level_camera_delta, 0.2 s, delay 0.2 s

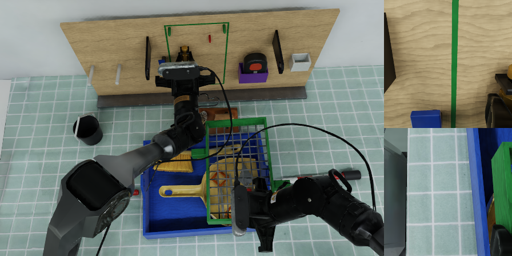R 79 730 140, -46 89 -2, 1 3 100, 5. L -44 666 531, -3 7 100, 100 1 3, 19. Camera 858, -4 89 45, 100 4 0

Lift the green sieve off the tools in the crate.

R567466572500550503495 L501504497500501500516
